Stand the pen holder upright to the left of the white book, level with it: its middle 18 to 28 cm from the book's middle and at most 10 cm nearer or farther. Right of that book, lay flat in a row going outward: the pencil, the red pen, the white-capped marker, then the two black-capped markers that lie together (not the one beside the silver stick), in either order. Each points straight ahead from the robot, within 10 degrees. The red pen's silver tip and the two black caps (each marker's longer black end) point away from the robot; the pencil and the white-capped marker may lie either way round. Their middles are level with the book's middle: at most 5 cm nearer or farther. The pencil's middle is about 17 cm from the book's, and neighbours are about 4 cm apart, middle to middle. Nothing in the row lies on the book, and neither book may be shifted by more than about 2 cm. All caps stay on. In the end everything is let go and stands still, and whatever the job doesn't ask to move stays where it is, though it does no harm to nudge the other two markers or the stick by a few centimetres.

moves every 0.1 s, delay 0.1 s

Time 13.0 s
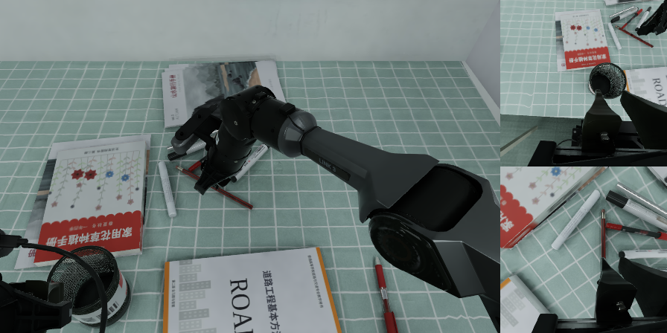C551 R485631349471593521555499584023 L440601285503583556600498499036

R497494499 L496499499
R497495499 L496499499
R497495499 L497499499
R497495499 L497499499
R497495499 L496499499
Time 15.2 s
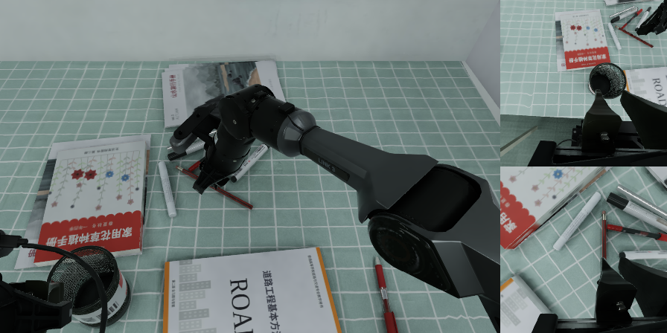C551 R484631348470593520554499584023 L440601285503583556600498499036

R499496500 L497499499
R499496500 L496499499
R496503500 L496499499
R493510501 L496499499
R493515502 L497499499
R493518504 L497499499
R494513504 L496499499
R495507504 L496499499
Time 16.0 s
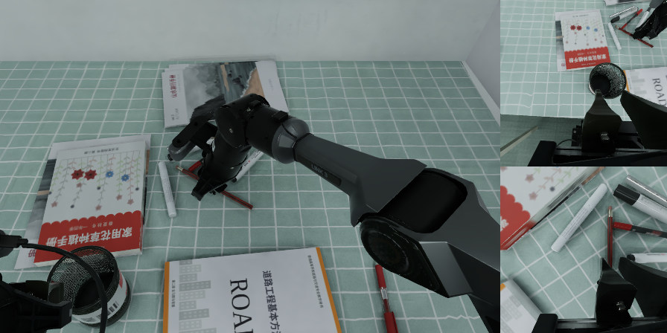C551 R483636348471594519554500584023 L440601285503583556600498499036

R496501504502500502477 L496499499
R496498504502500502477 L497499499
R497499503501500502491 L496499499
R498499503501501501495 L496499499
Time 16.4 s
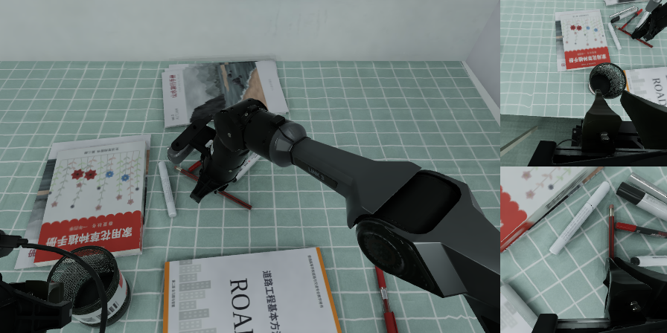C551 R482637348470593519554500584006 L440601285503583556600498499036

R498499503501501501495 L496499499
R498499503501500501495 L497499499
R500490502 L496499499
R502482501 L496499499
R511470493501503501495 L496499499
R520459487501506501495 L496499499
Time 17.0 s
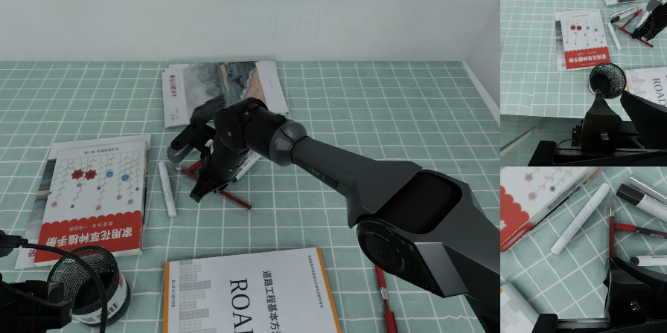C551 R482637348470593519554500584006 L440601285503583556600498499036

R536466473501514501495 L496499499
R548477465501521501495 L497499499
R556490459501527501495 L497499499
R557496457502530501495 L496499499
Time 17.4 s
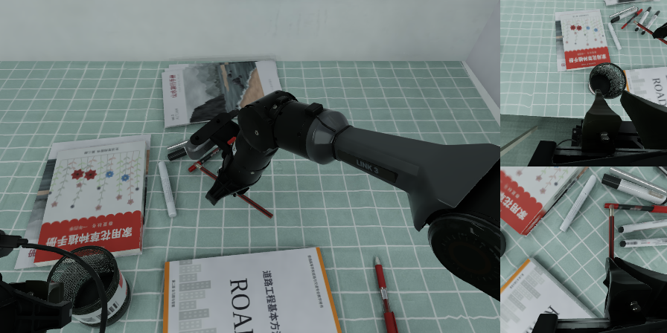C551 R495625337474594522567501574006 L440601285503583556600498499036

R556498456502533502495 L496499499
R556498456502535502495 L496499499
R556498456502535502495 L496499499
R556499456502535502495 L496499499
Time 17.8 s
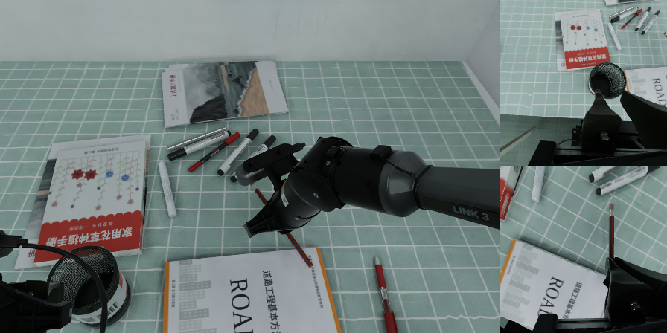C551 R515625320486594530590499544006 L440601285503583556600498499036

R556501455502533502495 L497499499
R555502455502530502495 L496499499
R549509459502524502495 L496499499
R544516462501519501495 L496499499
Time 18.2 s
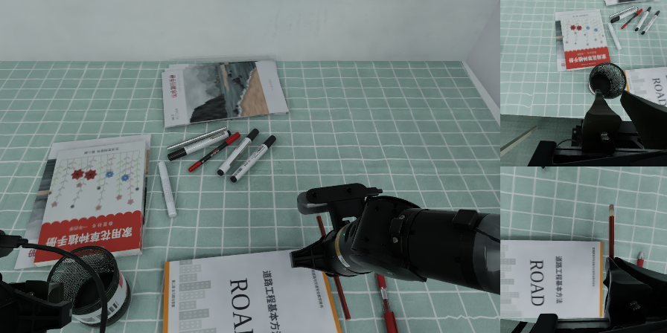C551 R534625304498594535600499509006 L440601285503583556600498499036

R529525473501511501495 L496499499
R514530483501505501495 L496499499
R503526492 L497499499
R499522495 L496499499
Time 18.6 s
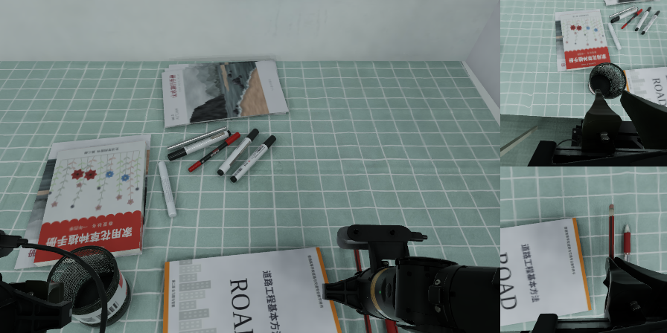C551 R544632295503593536600499495006 L440601285503583556600498499036

R500514497 L496499499
R500508498 L496499499
R501504499 L497499499
R502503499 L496499499
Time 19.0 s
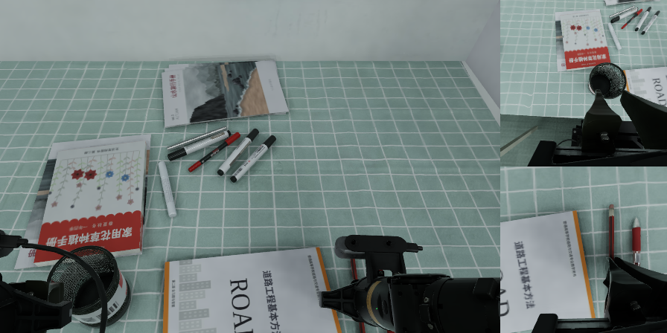C551 R543636294501593537600501495006 L440601285503583556600498499036

R502503499 L496499499
R502503499 L496499499
R502503499 L496499499
R502503499 L496499499
R502503499 L496499499
R502503499 L497499499
R502502499 L497499499
L497500499
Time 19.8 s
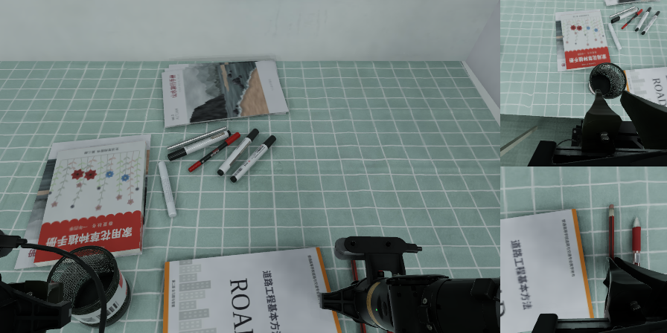C551 R543637294502593537600500496006 L440601285503583556600498499036

L497499499
L497499500
L497500500
L498499500
L498499500
L498499499
L498499500
L498500500
L498499500
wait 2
L498499500
L498499500
R500500500500500500515 L498500500
R500500500500500500515
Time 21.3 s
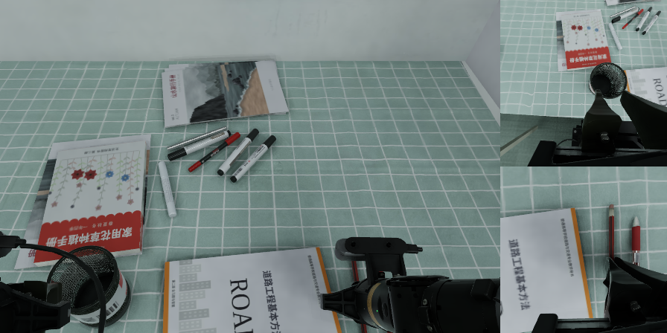C551 R544637294502593537600499496007 L439601285502583556600498499036

R500500500500500500511
hold
hold
hold
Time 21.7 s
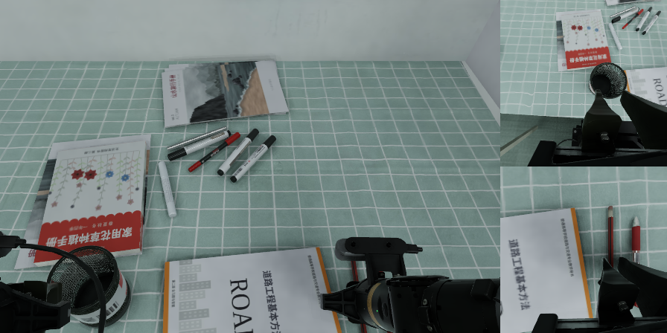C551 R544637294502593537600499496020 L439601285502583556600498499036

hold
R500491502
R500481505
R490468513501499501517
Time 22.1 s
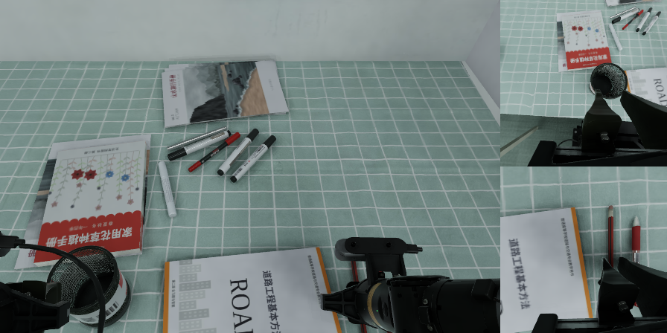C551 R543636294502593536600499497020 L439601285502583556600498499036

R482458521502499501517
R462465530503497501508
R446475536503495501500
R435487539503492501500
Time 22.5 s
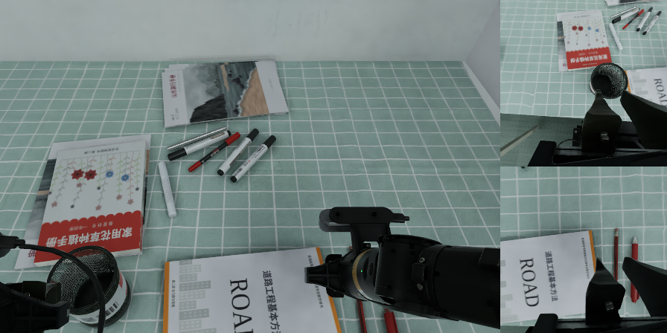C551 R534626301499592539600501499036 L439601285502583556600498499036

R431493538504490501500
R430495537504489502500
R430495538504489502500
R430495538504489503500
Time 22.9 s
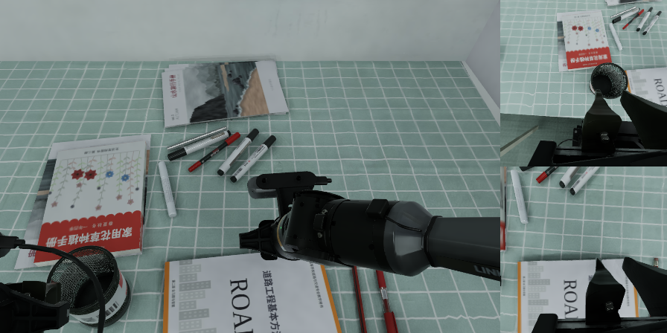C551 R511625315493590542599503510036 L439601285502583556600498499036

R430494538505489503500
R429494537504490503500
R429494537504490502500
R433497536503492502500
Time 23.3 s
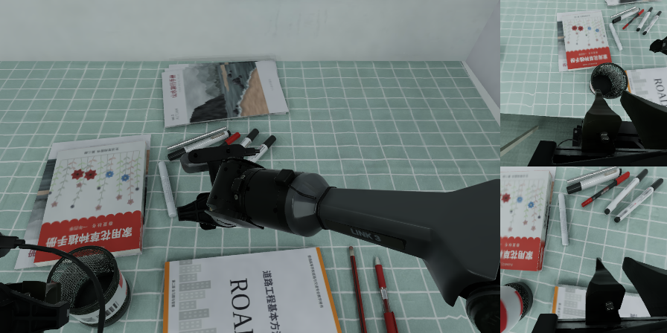C551 R487625329484588546597506522036 L439601285502583556600498499036

R436499534502493502500
R451503526501495501500
R466507519500497500500
R483504509
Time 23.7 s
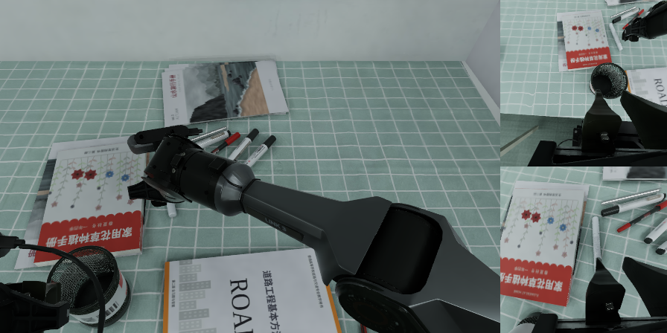C551 R467628340480586547596507529036 L439601285502583556600498499036

R493499503
R498494500
R498491499
R497491499
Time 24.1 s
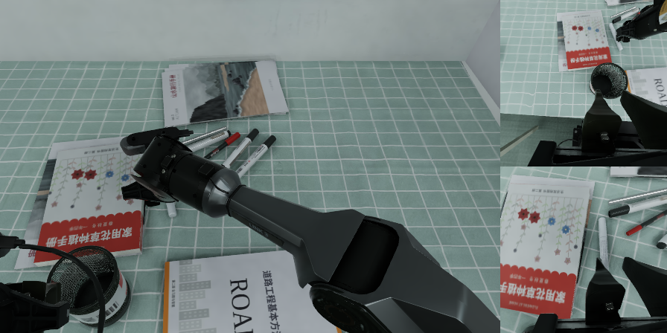C551 R465631342481587546595506529036 L439601285502583556600498499036

R498491500
R498491500
R497491499
R498491499
R498491499
R498491499
R498491499
R498491499
R498491499
R498491499
R498491500
R498492500
R498492500
R498493500
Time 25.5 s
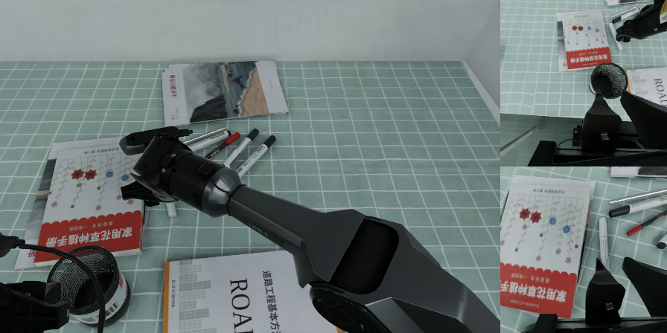C551 R464631342481587545595506530036 L439601285502583556600498499036

R499493500
R498493500
R499493500
R499493500
R499494500
R498494500
R499494500
R499494500
R497502502
R495509505
R494513506
R495516506
R497513504
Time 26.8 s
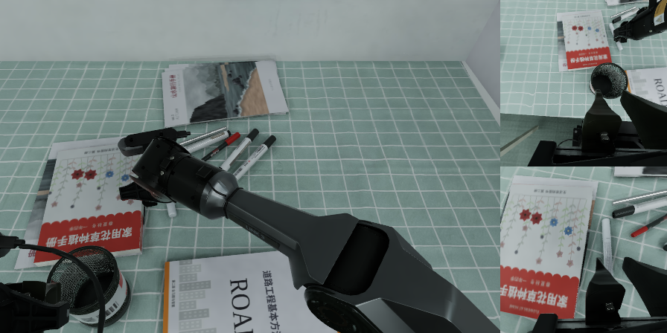C551 R463633343480587546595506530036 L439601285502583556600498499036

R498508504
R499502503500500501464
R500499503500501501464
R500498503500501501479
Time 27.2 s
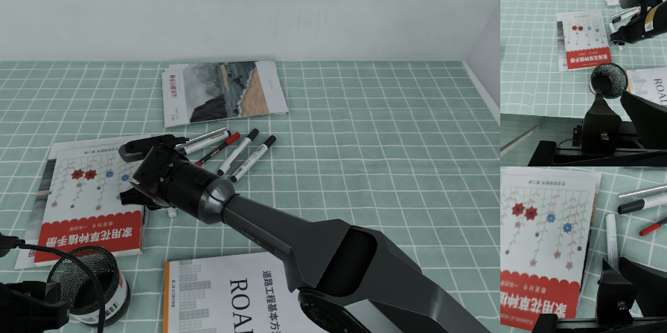C551 R462636343480587545595506530018 L439601285502583556600498499036

R500498503500501501488
R501498502500501501488
R501498502500500500488
R503489500
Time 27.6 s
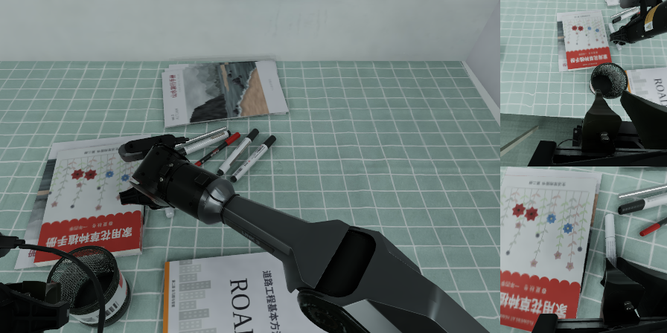C551 R462636343480587545595507530014 L439601285502583556600498499036

R504480497
R515468489500501500490
R523458482501502500490
R541465475502504500490
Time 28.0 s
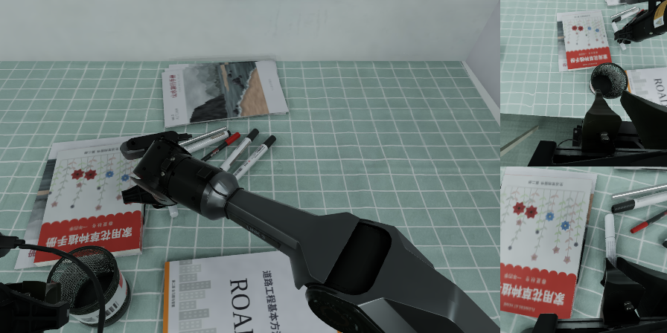C551 R466632340482588544595505530014 L439601285502583556600498499036

R554474471503505500490
R563487468503506498490
R566494469503507497490
R567496469504507497490
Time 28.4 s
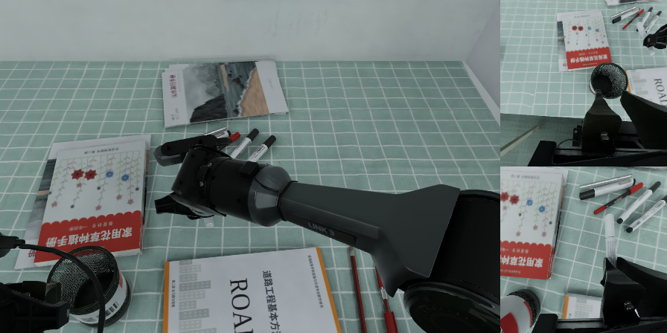C551 R485625329489588545597500524014 L439601285502583556600498499036

R567496469504507497490
R567497468503508496490
R567497468502508496490
R568498468502509495490
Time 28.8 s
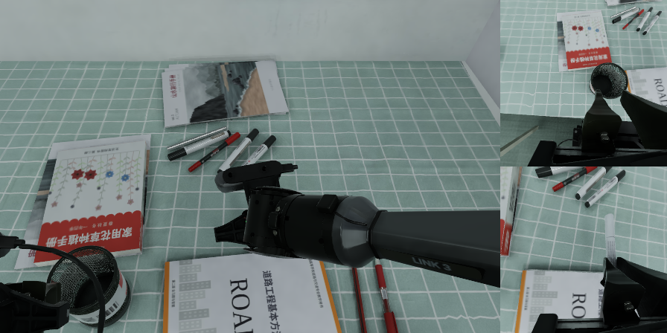C551 R509624318499588548599493515014 L439601285502583556600498499036

R568499468502509495490
R569500467502508495490
R570500467501508494490
R572501467501508494490
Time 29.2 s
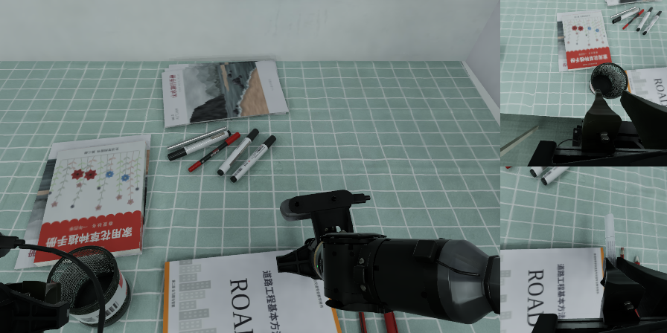C551 R532623306508587549599487506014 L439601285502583556600498499036

R572502467501508494490
R566509469501507495490
R559514471501506495490
R540523478501504497490
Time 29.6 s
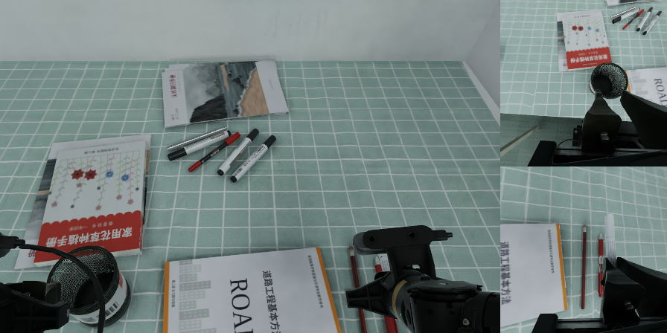C551 R555625294517586548598481499014 L439601285502583556600498499036

R522530484
R507528491
R501524494
R499514498
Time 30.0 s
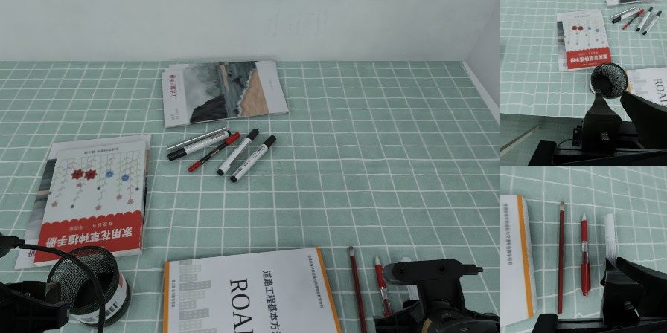C551 R563633288520585548598479496014 L439601285502583556600498499036

R500507499
R501503500
R502502499
R503502499
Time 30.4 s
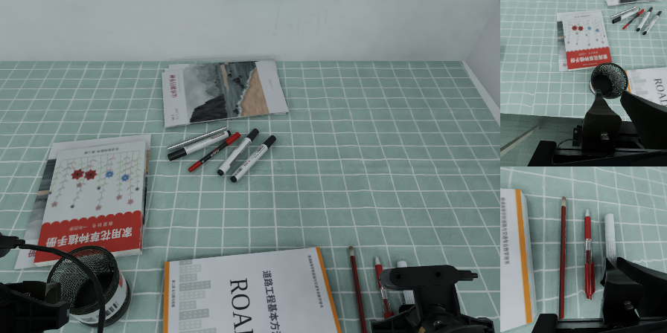C551 R562635288519585549598481496014 L439601285502583556600498499036

R503502499
R503502499
R503502499
R503502499
R503502499
R502502499
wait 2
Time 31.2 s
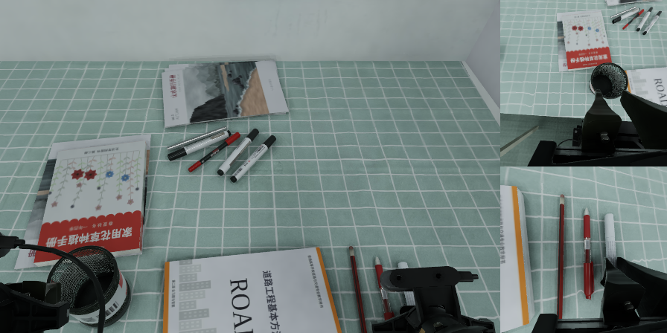C551 R563636288520585548598480496014 L439601285502583556600498499036

hold
hold
R501500500500500500515
R501500500500500500515
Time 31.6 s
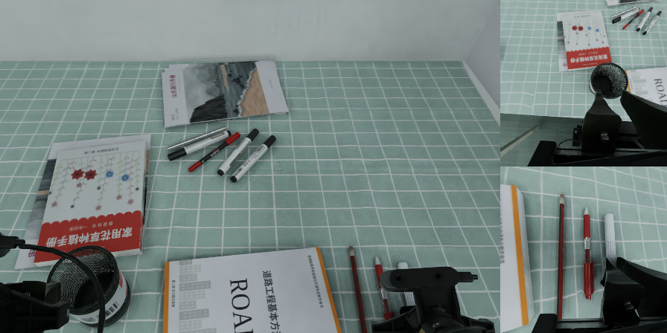C551 R563636288520585548598480496015 L439601285502583556600498499036

R500500500500500500511
hold
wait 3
R498490503
R496480505
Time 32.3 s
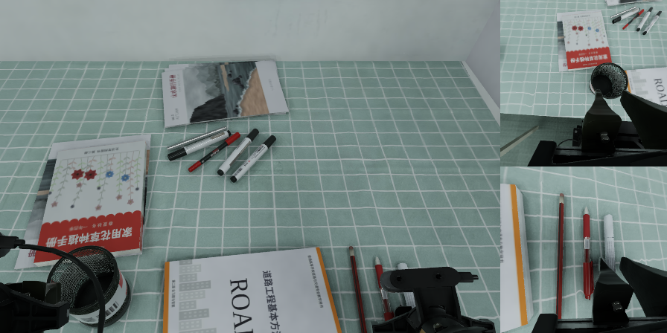C551 R563636288520585548598479496027 L439601285502583556600498499036

R487468516499501501500
R481460526499504502500
R469468542498508505500
R461478554497511508500
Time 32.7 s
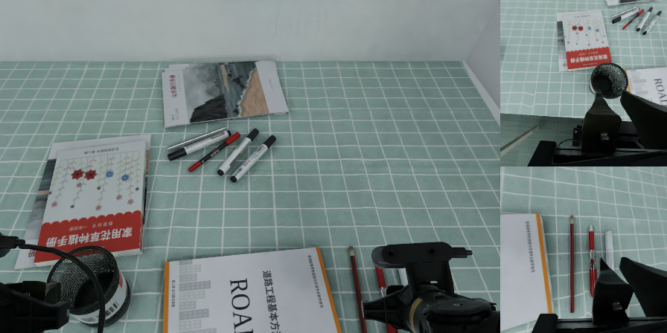C551 R557627294519586547598482494027 L439601285502583556600498499036

R455489562496515511500
R453495565496517514500
R451497565497518516500
R450497565498518517500
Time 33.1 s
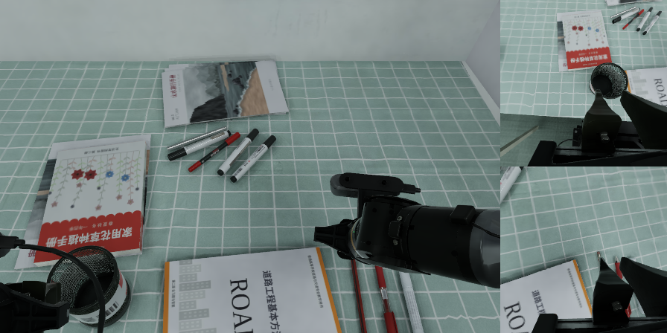C551 R542624314516590541597493477027 L439601285502583556600498499036

R450496566499518517500
R452496565499519517500
R453496565500518516500
R453496565500516515500
